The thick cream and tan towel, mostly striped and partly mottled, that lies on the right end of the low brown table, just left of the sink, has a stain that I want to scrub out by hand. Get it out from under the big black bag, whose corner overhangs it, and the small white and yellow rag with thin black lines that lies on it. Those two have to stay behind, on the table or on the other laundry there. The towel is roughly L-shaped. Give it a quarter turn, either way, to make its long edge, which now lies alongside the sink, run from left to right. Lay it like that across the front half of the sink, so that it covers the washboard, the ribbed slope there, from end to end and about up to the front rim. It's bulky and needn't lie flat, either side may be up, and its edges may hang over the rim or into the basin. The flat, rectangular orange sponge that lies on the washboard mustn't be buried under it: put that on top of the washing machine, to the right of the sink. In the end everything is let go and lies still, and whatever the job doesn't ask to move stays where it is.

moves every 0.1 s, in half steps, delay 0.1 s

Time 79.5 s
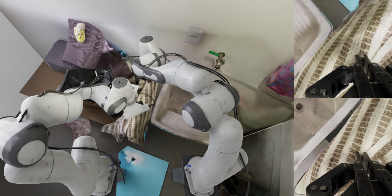C565 R507749398507599487407501462009e560641309 L485752343516598494408513463010e402628276

R552356463506530500491 L496362485499526502490
R558360462505534503491 L497370488500528506490
R553380467505532503491 L495388491498526509490
R546398471505528503491 L496402493498524509490
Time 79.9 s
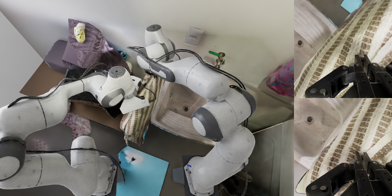C565 R516727393507599487404503474009e566632299 L487730342519598493405516473010e389634270

R524438481505520503491 L492440494496518509490
R507472488505514503491 L488470493494512510490
R492496494504508501491 L483494492494506510490
R487506497504506501491 L481502493494504508490
